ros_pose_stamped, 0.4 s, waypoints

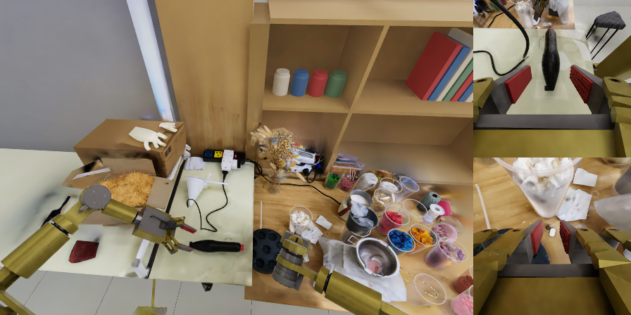R 482 -238 71, 48 -25 -84, -45 -89 1, 27. L 420 167 183, -2 -73 -69, -100 3 0, 61. Base. Camera 60 1 963, 71 1 -71, 0 -100 0
right_pose: {position: {x: 0.4822, y: -0.2380, z: 0.0711}, orientation: {x: 0.934, y: -0.221, z: 0.271, w: 0.068}}
right_gripper: {position: 0.0274}
left_pose: {position: {x: 0.4202, y: 0.1671, z: 0.1831}, orientation: {x: 0.641, y: -0.658, z: 0.275, w: 0.285}}
left_gripper: {position: 0.0607}
base: {forward: 0.0000, left: 0.0000, turn_left: 0.000}

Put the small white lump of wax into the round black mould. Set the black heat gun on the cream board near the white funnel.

right_pose: {position: {x: 0.4872, y: -0.2425, z: 0.0432}, orientation: {x: 0.933, y: -0.222, z: 0.275, w: 0.071}}
right_gripper: {position: 0.0278}
left_pose: {position: {x: 0.4208, y: 0.1408, z: 0.1589}, orientation: {x: 0.640, y: -0.657, z: 0.278, w: 0.287}}
left_gripper: {position: 0.0623}
